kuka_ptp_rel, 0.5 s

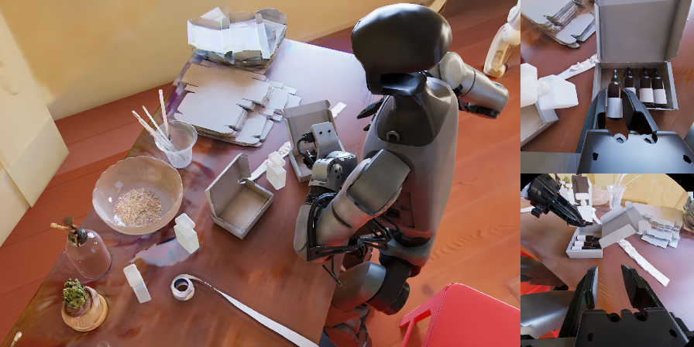R joints 28 -31 -11 11 26 -37 63, 117 -219 54, 66 65 -38, 70 -71 -1, 33. L joints -35 25 -62 -33 -70 53 65, 179 -50 50, 54 -44 -72, -69 -72 -8, 20. Camera -60 646 1005, 28 -51 -81, -88 -48 0

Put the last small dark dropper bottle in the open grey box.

R: GRIP(33.1)
L: PTP_REL {A1 -3.15, A2 -2.28, A3 -0.22, A4 4.71, A5 0.70, A6 0.83, A7 -1.42}
L: GRIP(13.3)
